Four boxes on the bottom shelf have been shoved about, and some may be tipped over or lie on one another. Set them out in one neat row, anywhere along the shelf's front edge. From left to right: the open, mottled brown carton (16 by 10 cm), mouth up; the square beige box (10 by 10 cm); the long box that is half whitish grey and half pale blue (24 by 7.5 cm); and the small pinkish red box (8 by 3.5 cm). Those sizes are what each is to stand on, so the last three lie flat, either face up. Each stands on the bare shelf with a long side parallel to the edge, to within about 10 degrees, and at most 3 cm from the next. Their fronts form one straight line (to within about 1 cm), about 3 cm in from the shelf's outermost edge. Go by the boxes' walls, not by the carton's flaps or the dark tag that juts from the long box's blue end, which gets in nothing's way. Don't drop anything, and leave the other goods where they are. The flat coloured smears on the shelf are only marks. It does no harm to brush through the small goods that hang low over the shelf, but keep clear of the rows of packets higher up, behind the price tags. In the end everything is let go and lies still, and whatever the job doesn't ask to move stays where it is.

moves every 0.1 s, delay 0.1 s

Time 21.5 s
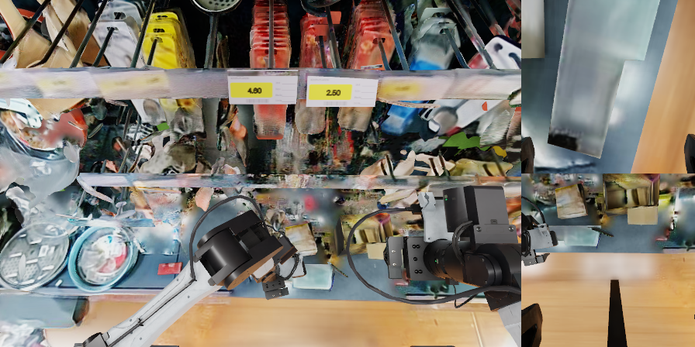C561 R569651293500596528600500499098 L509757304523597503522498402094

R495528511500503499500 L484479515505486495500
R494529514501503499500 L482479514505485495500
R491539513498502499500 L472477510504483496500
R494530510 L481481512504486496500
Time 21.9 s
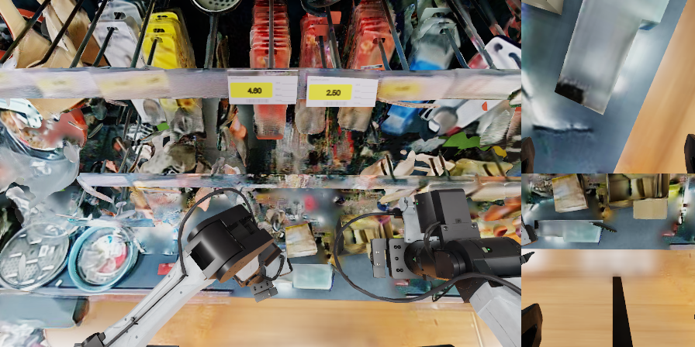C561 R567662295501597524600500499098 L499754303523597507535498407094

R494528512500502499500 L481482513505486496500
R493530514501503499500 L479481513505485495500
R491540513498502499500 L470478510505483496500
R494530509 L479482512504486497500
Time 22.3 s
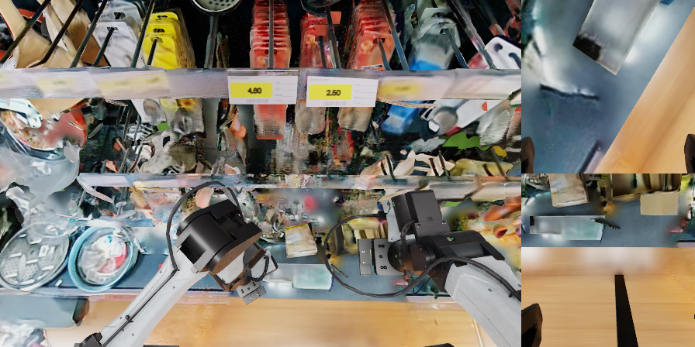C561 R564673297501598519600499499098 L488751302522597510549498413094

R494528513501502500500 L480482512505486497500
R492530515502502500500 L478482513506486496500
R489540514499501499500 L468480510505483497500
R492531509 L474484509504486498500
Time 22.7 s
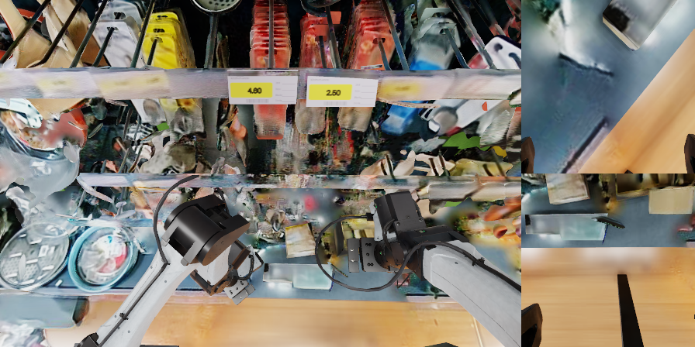C561 R562683300501599516600499498098 L479748302521597514561498421094

R492528514 L476484510504487498500
R491528518503501500500 L475483510505487497500
R488537518 L468480510506484497500
R491528514 L473484508504487498500
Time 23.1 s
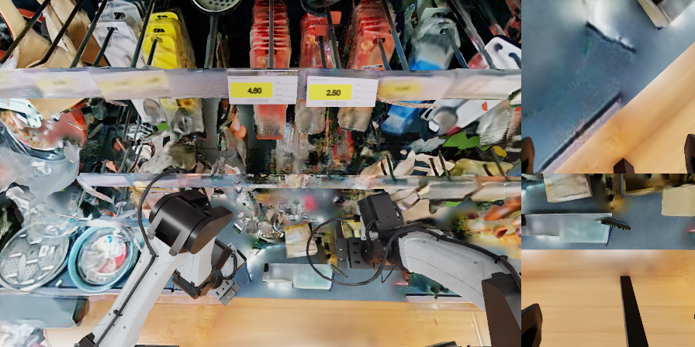C561 R559694302501599513600499499098 L468745301518597517572499431094

R489523522504500500500 L473485507504487498500
R486522529506500500500 L473484510505487498500
R483528533505499500500 L465482507505485498500
R488522525504500499500 L472485506504488499500
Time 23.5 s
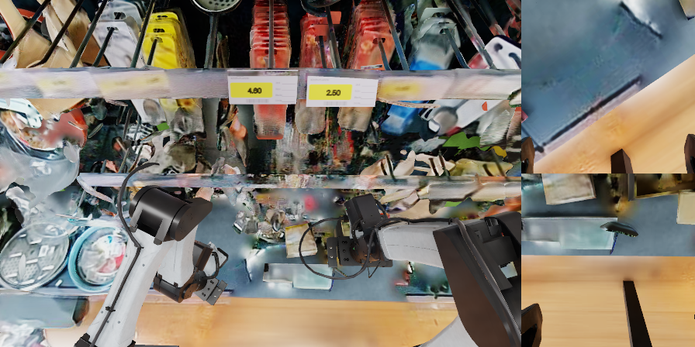C561 R555704307501599512600499500098 L457742301515597520582499443094

R489521525505500499500 L473485505504489499500
R488523526505500499500 L471484507505489499500
R485530528505499499500 L462482505504487500500
R488524521504500499500 L470485504504490500500
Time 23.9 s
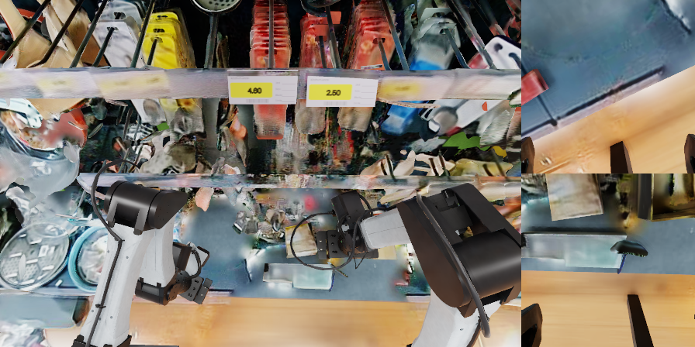C561 R551712314500599515600500501098 L446739300512597523591499458094

R489523521504500499500 L472486503503492500500
R488524523504500499500 L471485502504492500500
R486531527504499499500 L462484500503489500500
R489524519 L470486500503492500500
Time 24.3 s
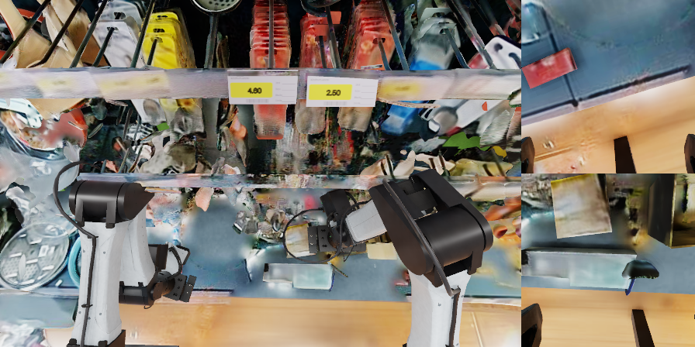C561 R547720321500598518600500503098 L434736299507597525596500472094

R490524518 L471487499502493500500
R489526520503500499500 L470486498502493500500
R486533524503499499500 L463484495501490500500
R490527515 L472488493500493500500
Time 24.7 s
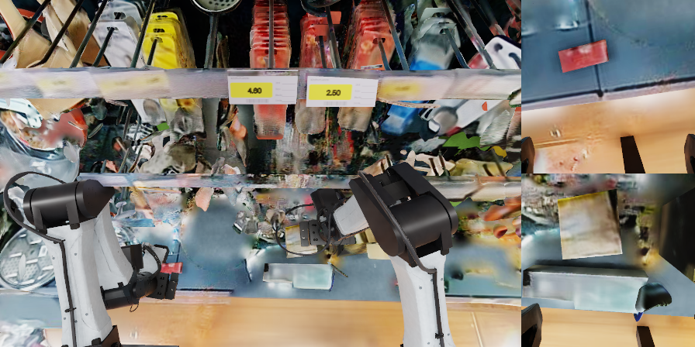C561 R542728328499598520600501504098 L422733299503596528599501487094

R490526514 L484497489497497499500
R489528517502500498500 L492505484495499498500
R486534523502499498500 L491510480494497497500
R491527513 L493509483495497497500
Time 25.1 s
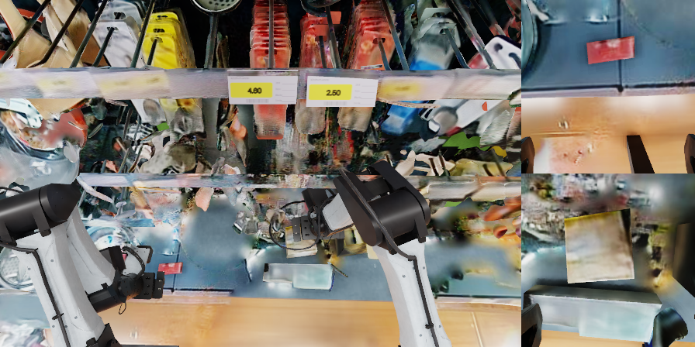C561 R538737335498597523600501506098 L414732298499596528600502496094

R493527511501499497500 L500506487496500497500
R494527511 L505502492497503498500
R492530514 L506501494498503498500
R493528509500499498500 L505501494498503498500
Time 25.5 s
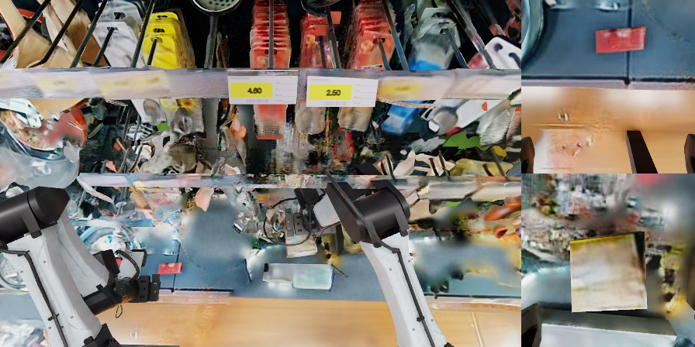C561 R534745341497597525600501507098 L412733295499597526600501500094

R497524503 L505501494498503498500
R500522499498500497500 L505501494498503498500
R502521497498500497500 L506501495498502498500
R502519496498500497500 L506501495498502498500
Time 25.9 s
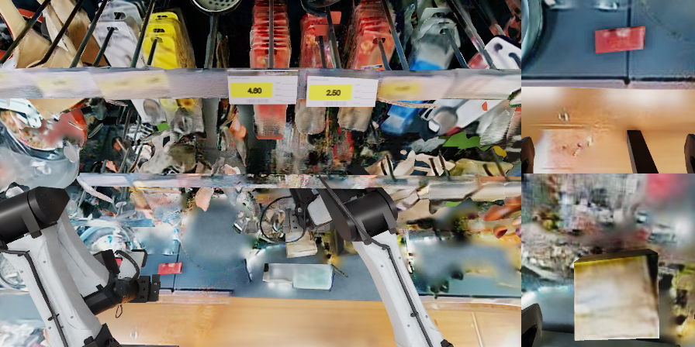C561 R532751346497596527600501508098 L412733295499597526600501500094

R503517494498500497500 L505501494498502498500
R503516495498500497500 L505501495498502498500
R503516496498500497500 L505501494498502498500
R502516497498500497500 L505501495498502498500
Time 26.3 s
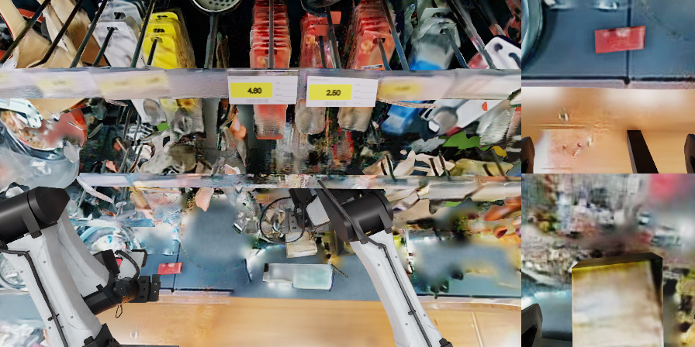C561 R531754346497596527600501508098 L412733295499597526600501500094

R503514495498500497500 L505501494498502498500
R504511492497500497500 L505501495498502498500
R505509490497500497500 L505501494498502498500
R504509491497500497500 L505501495498502498500
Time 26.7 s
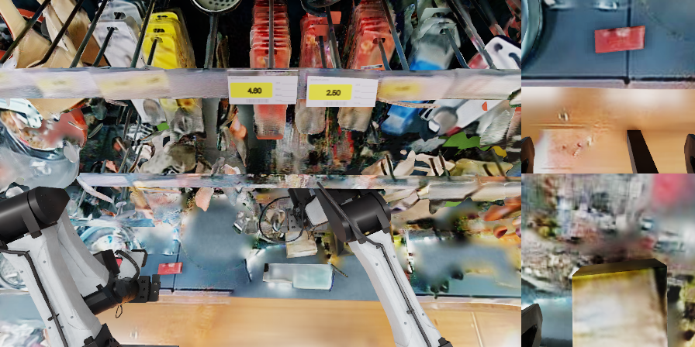C561 R531755348496596527600501508098 L412734295499597526600501500094

R504509491497500497500 L505501495498502498500
R505509491497500497500 L505501495498502498500
R505509491497500497500 L505501494499502498500
R505509490497500497500 L505501494499502498500
R505509491497500497500 L505501495
R505509491498500497500 L504500495
R505509491497500497500 L504500496
R505509491497500497500 L504500495
R504509491497500497500 L504500495
R505509491498500497500 L503500495
R505509491498500497500 L504500495
R505509491498500497500 L504500495
R505509491498500497500 L504500496
R505509491498500497500 L504500495
R504508491498500497500 L504500495
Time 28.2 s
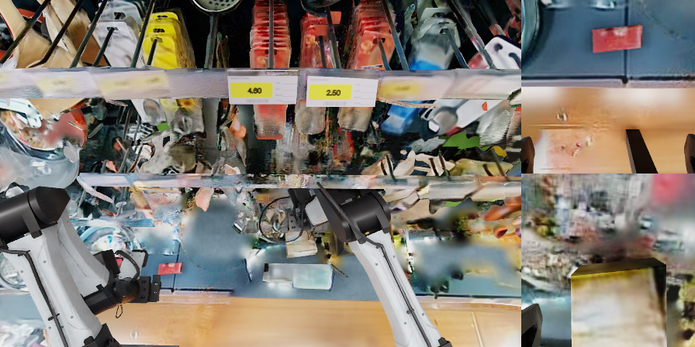C561 R531756347497596527600501508098 L413734295500597525600500499094

R502505494 L503500495
R501502497 L503500495
L504500495
L504500495
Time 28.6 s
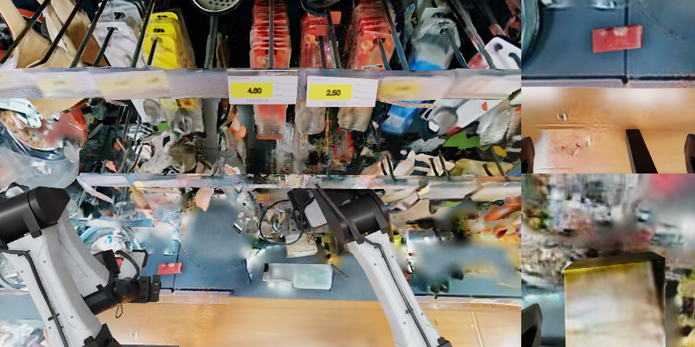C561 R532758346499597526600499508098 L413734295500597525600500499094

L504500495
R503509501498501507500 L503500495
R506519503498501515500 L504500495
R504525505498501518500 L504500496
R504525508499501517500 L504500496
R495518512501499513500 L503500495
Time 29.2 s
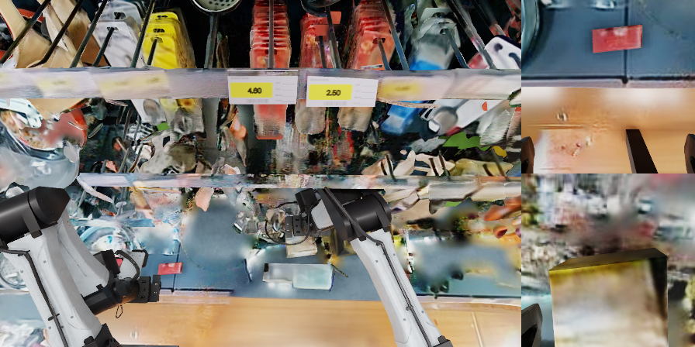C561 R535764345491597523600508504098 L413734295500597525600500499094

R488512515503497509500 L503500495
R483505513503496506500 L503500495
R483501509503497504500 L504500496
R485500504502497502500 L504500495
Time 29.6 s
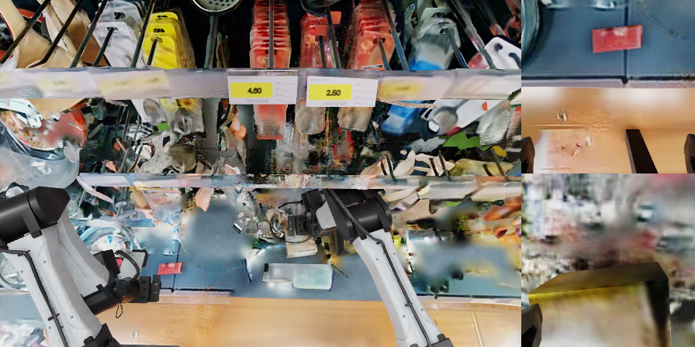C561 R535770347486596524599514503098 L413734295500597525600500499094

R486500502501498500500 L504500495
R490501503501499498500 L503500495
R493501503501500496500 L504500495
R496503502500501494500 L504500495
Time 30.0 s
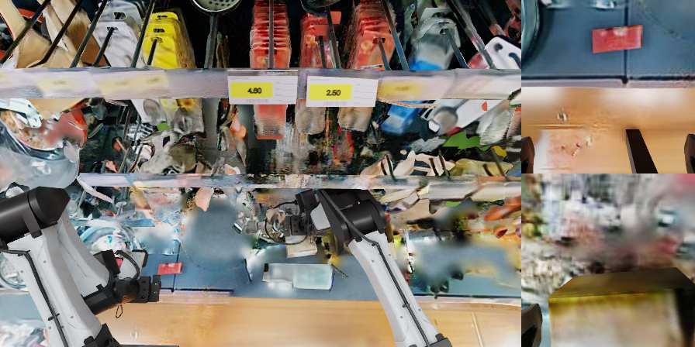C561 R531770348486596524599513507098 L413734295500597525600500499094

R497504501500501493500 L504500495
R497504501500501494500 L503500495
R498505500500501494500 L504500495
R499506501500501494500 L504500495
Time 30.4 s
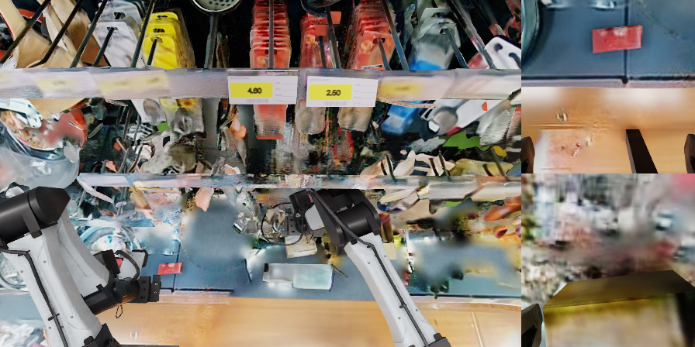C561 R531771348493597525600505507098 L413734295500597525600500499094

R499508501500501494500 L504500495
R500509501499501496500 L503500495
R501509501 L504500495
R502508501 L504500495
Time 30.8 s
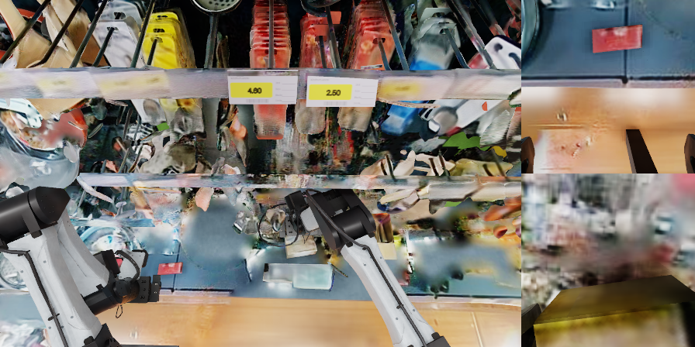C561 R531774349499597526600500507098 L413734295500597525600500499094

R503507501499501499500 L504500495
R503504501 L503500495
R502502501 L504500495
R502500501 L504500495
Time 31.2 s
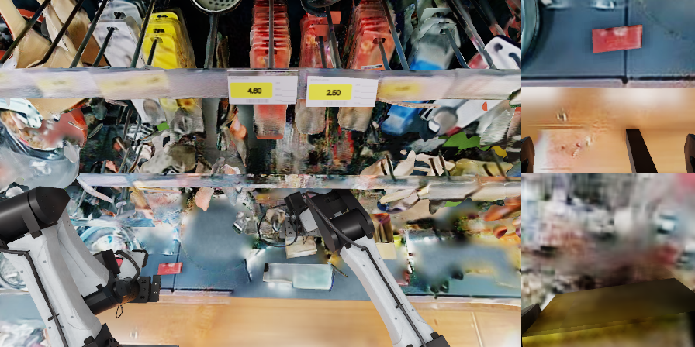C561 R531776349499597525600499507098 L413734295500597525600500499094

R501500502 L504500495
R501500502 L503500495
R501500502 L504500495
L504500496
L504500495
L503500495
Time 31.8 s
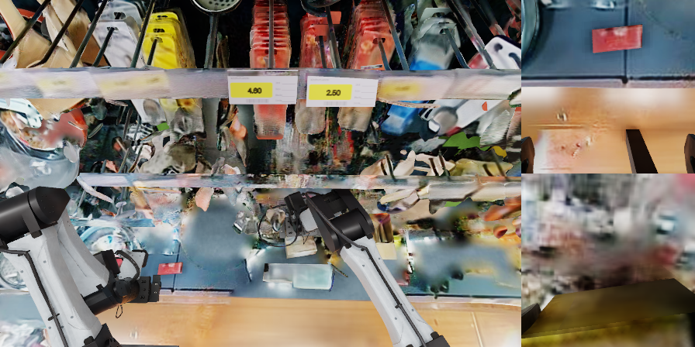C561 R531776349500597525600499507098 L413734295500597525600500499094

L503500495
L504500495
L504500495
L504500495
R500500500500500500460 L503500495
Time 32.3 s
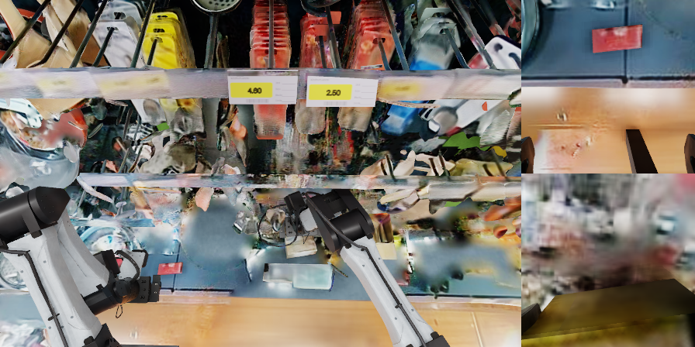C561 R531776349500597525600499506098 L413734295500597525600500499094

R500500500500500500460 L503500495
R500499500500500500460 L504500495
R500499500500500500460 L504500496
R500500500500500500460 L504500496
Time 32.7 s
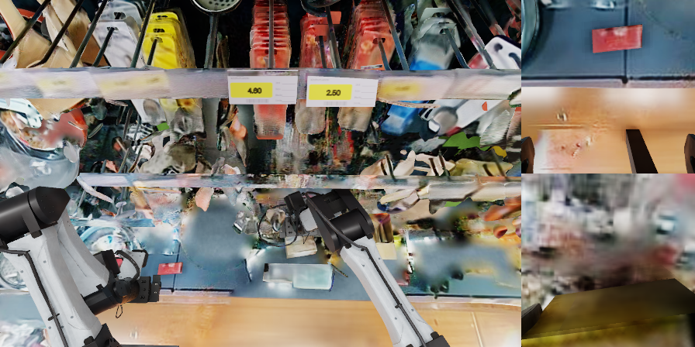C561 R531776349500597525600499506096 L413734295500597525600500499094

R495487513504500501490 L503500495
R490474527507500502490 L503500495
R490460525507500502490 L503500495
R490447524507500502490 L504500495
R478432527507501503490 L504500496
R475439533508501504490 L504500496
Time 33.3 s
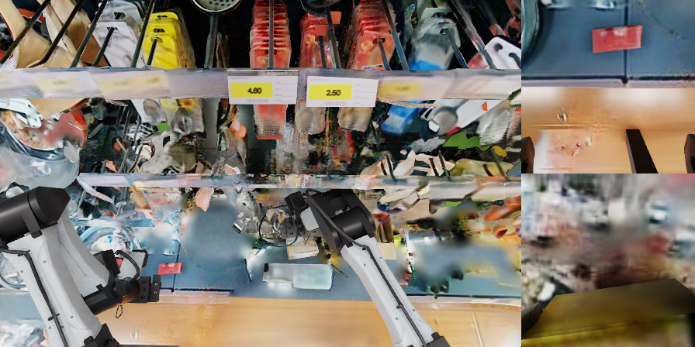C561 R532772347501597523600498506096 L413734295500597525600500499094

R464436535509501504490 L503500495
R457446523506502504490 L503500495
R453453512503503503490 L503500495
R451458509503503503490 L504500495
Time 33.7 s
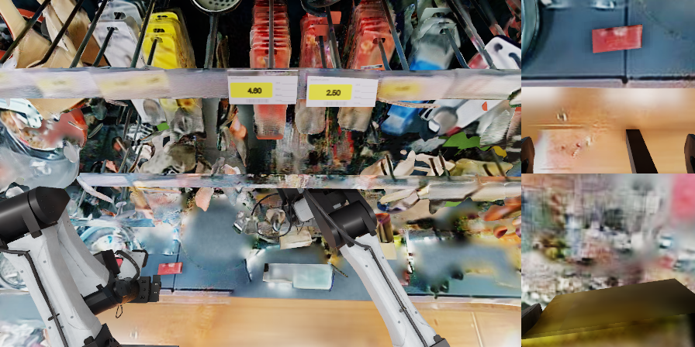C561 R524760353500596527600499504096 L413734295500597525600500499094

R454469502502504502490 L504500495
R458478497502505501490 L504500495
R461485493502505501490 L504500495
R461488488502505501490 L503500495
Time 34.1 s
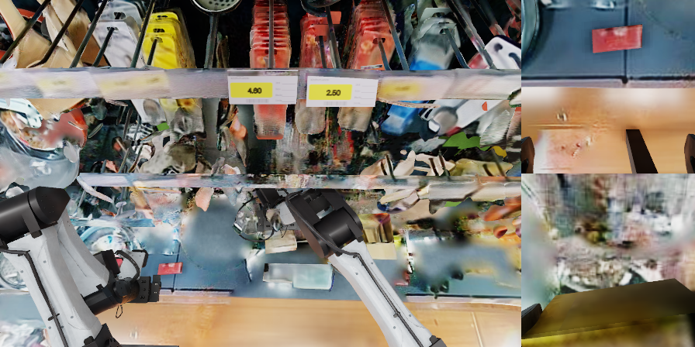C561 R511758348501597525600499503096 L413734295500597525600500499094

R462492482501505501490 L503500495
R464495477500506500490 L503500497
R476496484500505500490 L502500497
R477496483501505500490 L502500497
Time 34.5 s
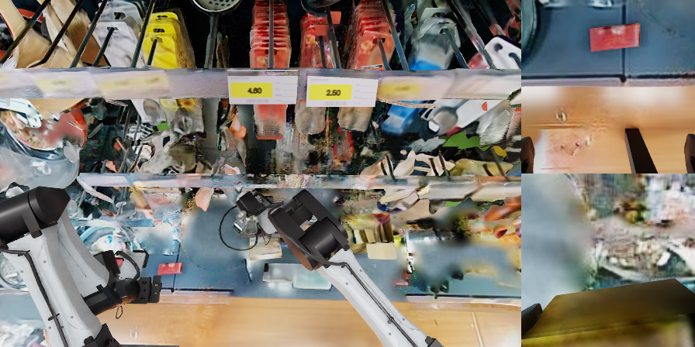C561 R499757341501597525600499500096 L413734294501597525600499498094

R477496481501505500490 L502500497
R472496477501506500490 L502500498
R477496483501504501490 L502500498
R473497481501504501490 L501500497
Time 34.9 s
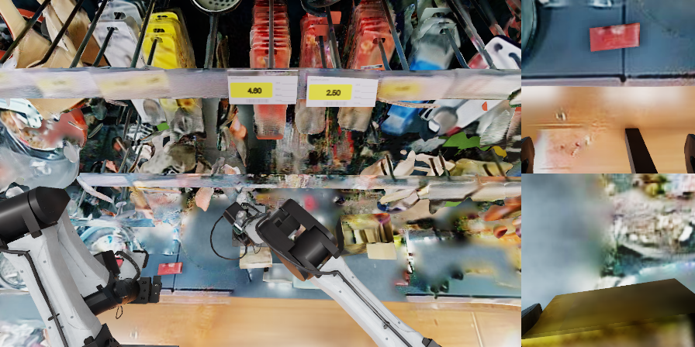C561 R492757334502597525600498497096 L413734294501597525600499498094

R472498481501504501490 L501500497
R469500478501505501490 L501500498
R476513481501504500490 L502500498
R483523485501503500490 L502500498
